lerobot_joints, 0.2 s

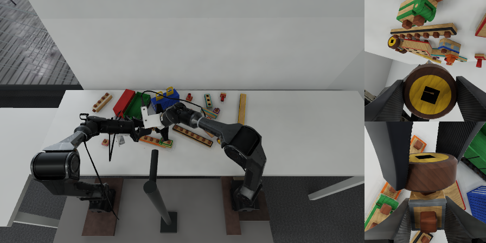R joints 51 106 -81 7 40 -63, 284 74 142, 27 43 -86, 89 23 39, 31. L joints 3 83 -39 -75 60 -79, 269 121 151, 26 -82 -51, 85 45 -28, 51. Camera -175 -37 889, 54 0 -84, 0 -100 0
{"right_j1.pos": 51.2, "right_j2.pos": 105.9, "right_j3.pos": -81.3, "right_j4.pos": 6.9, "right_j5.pos": 40.4, "right_j6.pos": -63.0, "right_grip.pos": 34, "left_j1.pos": 2.8, "left_j2.pos": 82.9, "left_j3.pos": -38.6, "left_j4.pos": -75.3, "left_j5.pos": 60.4, "left_j6.pos": -79.2, "left_grip.pos": 56}

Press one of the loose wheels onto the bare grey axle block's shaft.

{"right_j1.pos": 50.6, "right_j2.pos": 105.9, "right_j3.pos": -80.9, "right_j4.pos": 6.7, "right_j5.pos": 40.6, "right_j6.pos": -62.9, "right_grip.pos": 0, "left_j1.pos": 3.9, "left_j2.pos": 82.6, "left_j3.pos": -38.3, "left_j4.pos": -74.9, "left_j5.pos": 60.1, "left_j6.pos": -79.1, "left_grip.pos": 11}
